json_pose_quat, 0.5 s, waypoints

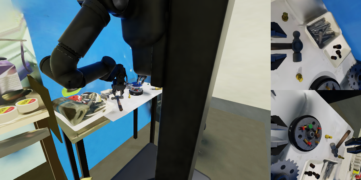R 281 -302 60, -19 71 -68, 93 36 12, 23. L 220 15 69, 44 -24 -86, -57 -82 -6, 35. Camera -402 537 393, 62 -70 -35, -75 -66 0
{"right": {"position": [0.281, -0.302, 0.060], "rotation": [0.295, -0.500, -0.769, -0.268], "gripper": 0.023}, "left": {"position": [0.220, 0.015, 0.069], "rotation": [0.051, 0.920, -0.293, 0.256], "gripper": 0.035}}

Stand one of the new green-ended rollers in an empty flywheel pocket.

{"right": {"position": [0.264, -0.341, 0.051], "rotation": [0.346, -0.591, -0.660, -0.310], "gripper": 0.024}, "left": {"gripper": 0.036}}
